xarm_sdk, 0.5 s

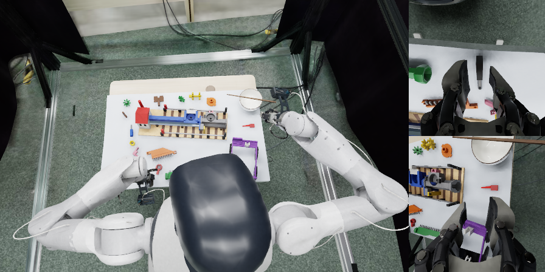R 458 -270 204, 55 30 -78, -1 -93 -36, 29. L 228 267 28, -7 -2 -100, -10 100 -2, 29. Camera 9 16 1235, 33 -2 -94, -5 -100 0
right.set_servo_cartesian([458.2, -270.2, 204.4, -154.9, -30.8, -13.9])
right.set_gripper_position(193)
left.set_servo_cartesian([227.7, 266.5, 27.8, -179.1, -4.0, -174.6])
left.set_gripper_position(193)

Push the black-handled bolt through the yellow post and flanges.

right.set_gripper_position(195)
left.set_servo_cartesian([226.6, 266.5, 15.8, -179.1, -4.1, -174.5])
left.set_gripper_position(187)
